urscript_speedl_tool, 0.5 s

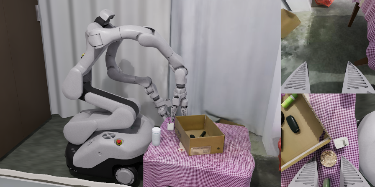R 254 830 1739, 0 100 0, -92 -1 40, 73. L 245 1021 2076, 49 86 -11, -25 2 -97, 119. Base. Camera 878, 0 34 94, 100 0 0

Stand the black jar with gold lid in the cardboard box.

speedl(in_tool([0.000, -0.001, 0.017, 0.00, 0.00, 0.00]), a=5) # right
rq_move(98) # right
speedl(in_tool([0.000, 0.000, 0.000, 0.00, 0.00, 0.00]), a=5) # left
rq_move(3) # left
set_base([0.000, 0.000, 0.000])
